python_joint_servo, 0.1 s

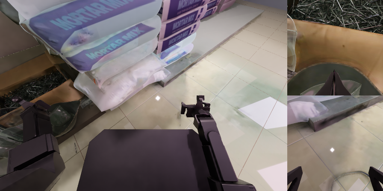R joints 20 8 -3 -109 -1 -1 31, 453 -267 263, 85 -8 -52, -2 -99 13, 99. L joints 5 -27 33 64 21 16 -31, 441 693 233, 44 67 -60, 83 -55 -1, 2. Torso joints 329. Base. Camera 220 23 770, 50 0 -87, 0 -100 0
right.servo_j([0.340, 0.147, -0.048, -1.901, -0.022, -0.021, 0.549])
right.gripper.move(0.099)
left.servo_j([0.081, -0.474, 0.584, 1.110, 0.366, 0.281, -0.537])
left.gripper.move(0.002)
torso.move(0.329)
base.move(0.000, 0.000, 0.000)

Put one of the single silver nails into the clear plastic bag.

left.servo_j([0.165, -0.537, 0.570, 0.933, 0.377, 0.228, -0.454])
left.gripper.move(0.000)
